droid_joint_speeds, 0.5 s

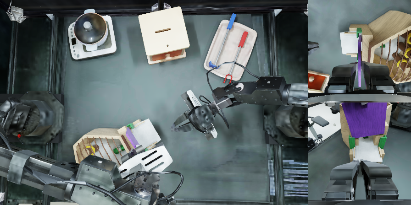R joints -15 2 46 108 42 -136, -31 -38 133, -46 78 -42, 86 51 0, 0. L joints -17 19 -19 7 99 41, -87 69 207, 16 13 -98, -52 85 2, 4. Camera -1 5 702, 9 3 -100, 0 -100 -3

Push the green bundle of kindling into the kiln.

[0.00, 0.00, 0.00, 0.00, 0.00, 0.00, 1.00, 0.14, -0.26, 0.42, -0.18, -0.41, 0.12, 1.00]
